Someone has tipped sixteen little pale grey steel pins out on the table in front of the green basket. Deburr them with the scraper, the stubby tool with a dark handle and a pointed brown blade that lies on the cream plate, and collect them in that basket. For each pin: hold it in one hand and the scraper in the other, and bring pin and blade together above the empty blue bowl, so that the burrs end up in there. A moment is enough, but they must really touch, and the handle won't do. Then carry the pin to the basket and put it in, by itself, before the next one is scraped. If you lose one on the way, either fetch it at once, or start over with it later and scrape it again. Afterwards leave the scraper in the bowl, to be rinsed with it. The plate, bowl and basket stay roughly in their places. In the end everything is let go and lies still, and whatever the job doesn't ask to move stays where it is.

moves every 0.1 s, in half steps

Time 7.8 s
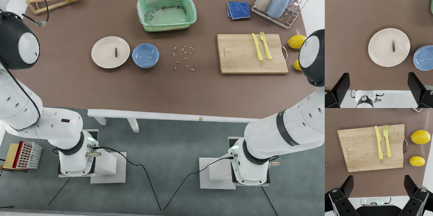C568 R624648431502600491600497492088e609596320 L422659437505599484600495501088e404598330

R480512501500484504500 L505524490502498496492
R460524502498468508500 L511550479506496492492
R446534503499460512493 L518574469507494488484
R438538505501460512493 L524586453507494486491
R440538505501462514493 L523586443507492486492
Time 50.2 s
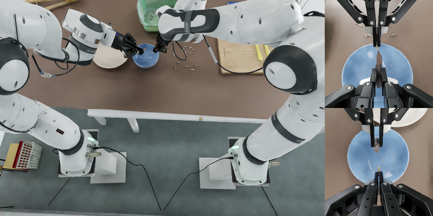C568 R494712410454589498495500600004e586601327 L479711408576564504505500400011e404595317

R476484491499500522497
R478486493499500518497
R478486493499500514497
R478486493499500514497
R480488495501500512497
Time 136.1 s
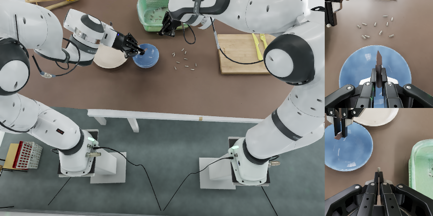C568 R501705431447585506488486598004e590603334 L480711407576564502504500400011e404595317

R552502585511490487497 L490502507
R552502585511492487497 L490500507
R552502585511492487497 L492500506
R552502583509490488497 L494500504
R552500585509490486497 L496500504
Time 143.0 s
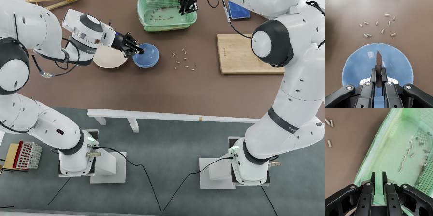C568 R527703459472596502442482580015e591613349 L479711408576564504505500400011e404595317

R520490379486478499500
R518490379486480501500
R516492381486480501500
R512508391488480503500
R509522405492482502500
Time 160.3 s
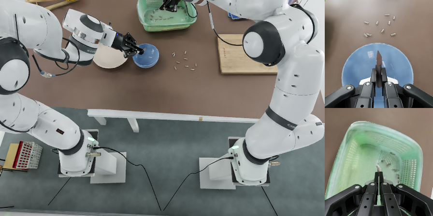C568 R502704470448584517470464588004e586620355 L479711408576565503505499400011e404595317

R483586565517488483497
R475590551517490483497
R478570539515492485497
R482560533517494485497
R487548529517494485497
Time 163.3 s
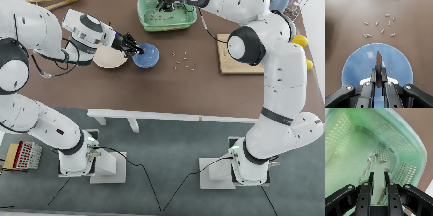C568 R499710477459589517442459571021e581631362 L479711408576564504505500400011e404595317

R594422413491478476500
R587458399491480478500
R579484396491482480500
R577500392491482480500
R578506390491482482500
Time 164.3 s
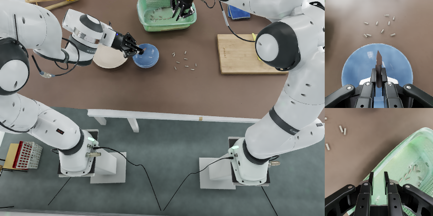C568 R520701449471596499422477558021e591609345 L479711408576564504505500400011e404595317

R580504386491484486500
R578506388491484488500
R569524396491484490500
R559536407494486492500
R550544419496488492500
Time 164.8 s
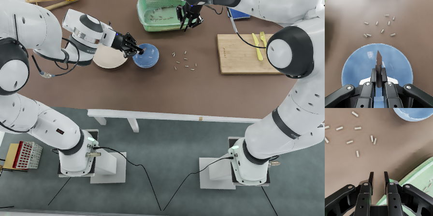C568 R529704435477597491415484550021e594604337 L479711408576564504505500400011e404595317

R539536440498492494500
R532534456502492496500
R526530469504492496500
R525530473504494496500
R523526477504494496500
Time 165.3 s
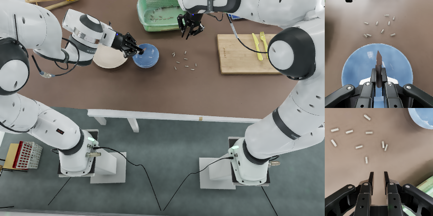C568 R531710429479597488412486545021e594603336 L479711408576564504505500400011e404595317

R523522481504496496500
R523520483504494496500
R521522485504492494500
R521524487504492494500
R521526489504490494500
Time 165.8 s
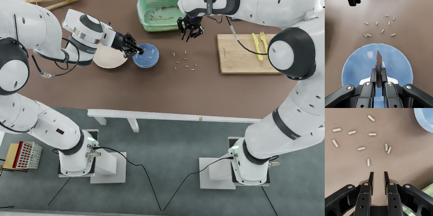C568 R531713428479597488410486541021e594603336 L479711408576564504505500400011e404595317

R522524491504492494500
R522520493504496494500
R522516495506498494500
R522512495506498494500
R522512495504498494500
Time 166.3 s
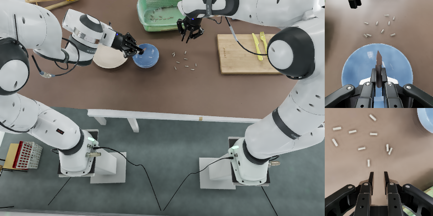C568 R531714427479597487409486539021e594603336 L479711408576564504505500400011e404595317

R522512493504498494500
R522510493504500494500
R522510493504500494500
R522510493504500494500
R522510493504500494500
R522510493504500494500
R520508493504500494500
R516504493
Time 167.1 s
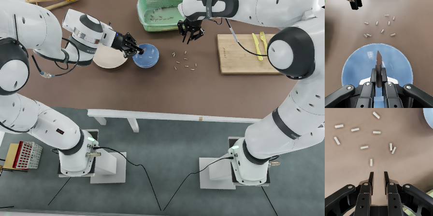C568 R533716427481598488408487537021e594603336 L479711408576564504505500400011e404595317

R512498495
R508494496
R508492496
R508492496
R508492496
R508492496
R508492496
R506492496
R504494496
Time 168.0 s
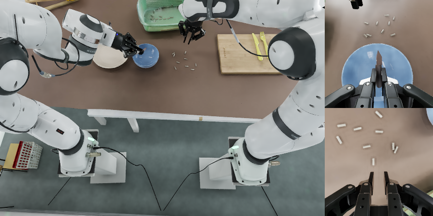C568 R534716427482598489408488537021e594603335 L479711408576564504505500400011e404595317

R502496496
hold
hold
hold
hold
R500522498504502494500
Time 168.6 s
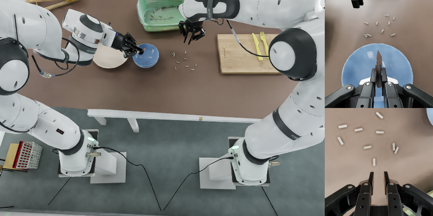C568 R534716427483598489408488538021e594602335 L479711408576564504505500400011e404595317

R500542496507502486500
R498556492511502481500
R491560490511500483500
R490552493507500488500
R492546498507500486500
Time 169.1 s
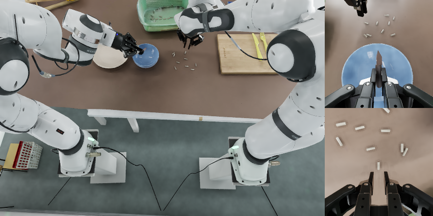C568 R535723424493600496408495538021e592603335 L479711408576564504505500400011e404595317

R496540504507500486500
R496536508507500486500
R494534508504500492500
R494532508
R497530510
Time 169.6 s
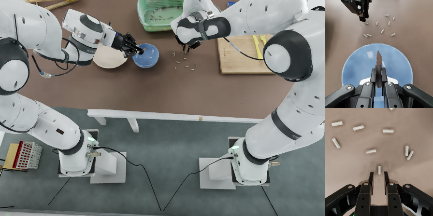C568 R534728424499600500407499538021e591603335 L479711408576564504505500400011e404595317

R499528512
R497526510
R497524510
R494522508
R496518508
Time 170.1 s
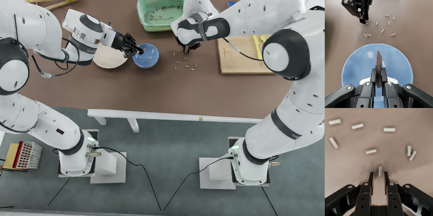C568 R535730424499600500407499538021e590604337 L479711408576564504505500400011e404595317

R496516508
R496514508
R496514508
R496514508
R494514508
R494510508
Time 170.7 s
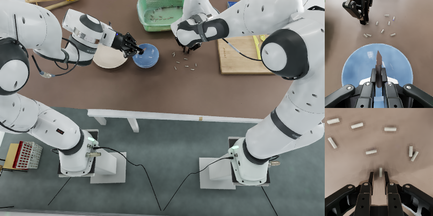C568 R535731424500600500407500538021e590605337 L479711408576564504505500400011e404595317

R494504508
R494502508
R494502508
R496502508
R496502506
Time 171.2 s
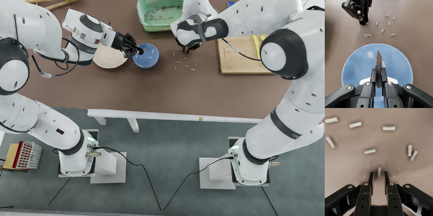C568 R535731424500600500407500538021e590605337 L479711408576564504505500400011e404595317

R496504504500500500486
R498504504500500500486
R498504504500500500480
R498504502500500500493
R498502502500500500494
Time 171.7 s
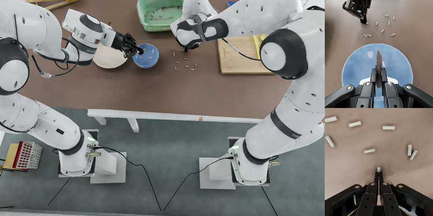C568 R534731425500600500407500538004e590605337 L479711408576564504505500400011e404595317

hold
R498494502
R498488502
R488470499498514508497
R480450493497528514497
R461442482495540522497
R446436471493546526497
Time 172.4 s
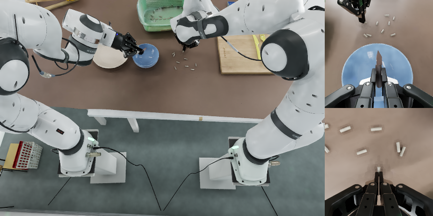C568 R531727425494600500414495550004e590604336 L479711408576564504505500400011e404595317

R438438461493546528497
R436442455491546528497
R437448451489546527497
R439450451487548527497
R439452451487548527497
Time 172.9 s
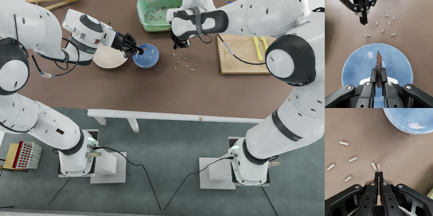C568 R518719420478597499434486574004e590602332 L479711408576564504505500400011e404595317

R439454451485546527497
R439456449483546527497
R437458449483546527497
R435462449481544527497
R435466451481544527497
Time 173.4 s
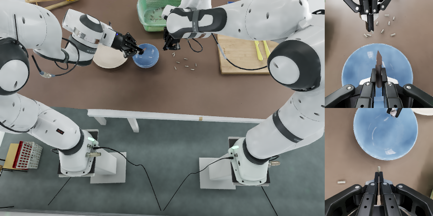C568 R506714415463593498458485590004e590600328 L479711408576564504505500400011e404595317

R434472457479544527497
R436476465479542525497
R453480472483530519497
R457482480483528519497
R459486486483526519497
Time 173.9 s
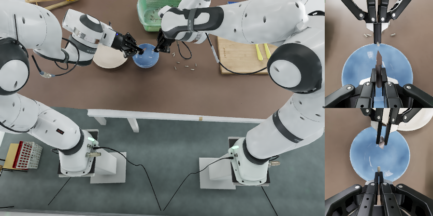C568 R495711409450587498484493598004e588600327 L479711408576564504505500400011e404595317

R461488490485524517497
R468492492487520515497
R468490494491514512497
R470488496493510510497
R468484496494508508497
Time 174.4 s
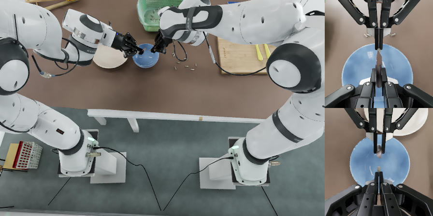C568 R491711409446584498493498600004e588600327 L479711408576564504505500400011e404595317

R472484497494506508497
R470480500496504508497
R468480500496502508497
R472482499498502508497
R476486499496502506497
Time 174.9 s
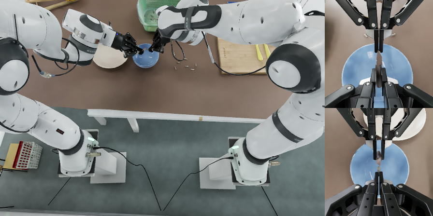C568 R489709408445583498495499600004e587601327 L479711408576564504505500400011e404595317

R480488499496502506497
R482490499498502506497
R484490499498502506497
R484490499498502506497
R486490499498500506497
R486490499498500506497
R486490499498500506497
R486490499498500506497
R486490499498500506497
R486492499
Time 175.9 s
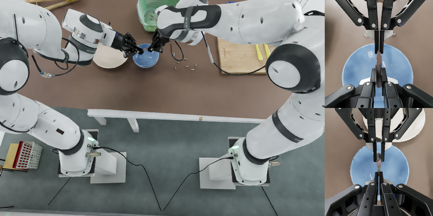C568 R488708408444583498496499600004e587601328 L479711408576564504505500400011e404595317

R488492499
R490494499
R492492500 L504500498
R492492500 L504500498
R492492500 L504500498
R492492500 L504500498
R492492500 L504500498
